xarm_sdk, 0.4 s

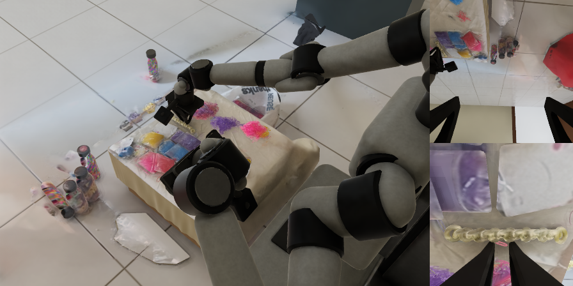R 582 -47 12, 1 0 -100, 100 1 1, 15. L 280 251 330, 56 -2 -83, 0 100 -2, 89. Camera -17 535 921, 40 -48 -78, -77 -64 0
right.set_servo_cartesian([582.4, -46.8, 11.9, 179.4, -0.1, 90.4])
right.set_gripper_position(143)
left.set_servo_cartesian([280.4, 251.4, 329.6, -178.7, 34.2, -179.5])
left.set_gripper_position(844)

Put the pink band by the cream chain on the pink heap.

right.set_servo_cartesian([580.6, -46.2, 10.7, 179.7, 0.0, 90.8])
right.set_gripper_position(54)
left.set_gripper_position(843)
